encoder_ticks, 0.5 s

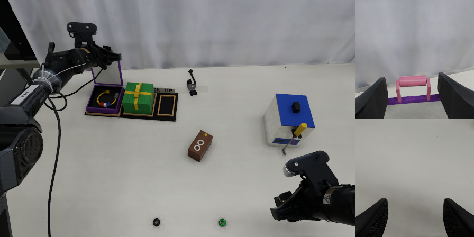R joints 16 68 -35 2 42 -3, 225 -227 133, 32 11 -94, 32 -95 0, 55. L joints 1 137 -113 -11 16 11, 656 290 151, 82 -3 -57, -4 -100 1, 47. Camera 75 18 655, 56 3 -83, 5 -100 0
2233,2821,1654,2066,2523,2014,55,2057,3601,764,1919,2235,2179,47

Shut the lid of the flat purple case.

2233,2821,1654,2066,2523,2014,56,2057,3602,763,1921,2238,2177,40
